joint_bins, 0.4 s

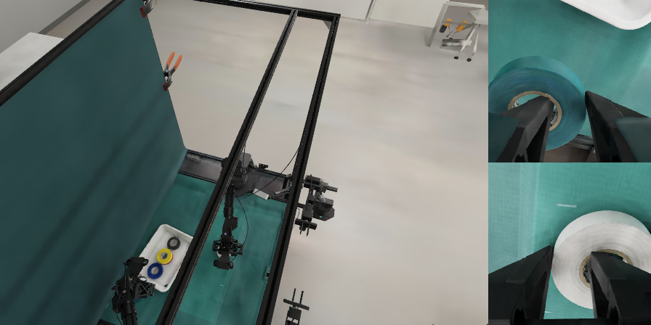R joints 13 25 4 0 60 3, -101 -38 17, -1 0 -100, 99 17 -1, 25. L joints 45 -15 33 -1 72 28, 188 282 129, -1 0 -100, -95 -30 1, 22. Camera -314 368 1459, 17 -55 -82, -95 -30 0

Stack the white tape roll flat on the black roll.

122 110 112 127 162 129 0 128 128 128 128 128 128 0
